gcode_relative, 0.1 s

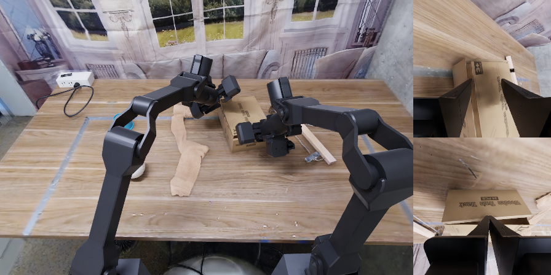R 406 -156 78, 48 24 -84, -28 95 12, 0. L 552 -61 101, 53 -56 -64, -3 -77 64, 44. Camera -139 7 658, 68 0 -73, -2 -100 -2

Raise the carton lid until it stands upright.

T1 G91 G1 X0.0 Y0.0 Z0.0 A0.0 B0.4 C0.0 S0.0
T2 G91 G1 X-0.3 Y-2.1 Z5.8
